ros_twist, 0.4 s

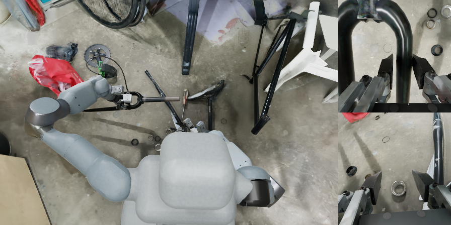R 362 29 122, 38 72 -58, 71 -63 -31, 50. L 439 292 228, -1 -35 -94, -100 -5 2, 26. Camera -19 53 1531, 31 1 -95, 3 -100 0

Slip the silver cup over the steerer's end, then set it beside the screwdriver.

right_twist: {linear: {x: -0.029, y: 0.020, z: -0.050}, angular: {x: -0.46, y: -0.17, z: 0.33}}
right_gripper: {position: 0.058}
left_twist: {linear: {x: 0.000, y: 0.000, z: 0.000}, angular: {x: 0.00, y: 0.00, z: 0.00}}
left_gripper: {position: 0.000}
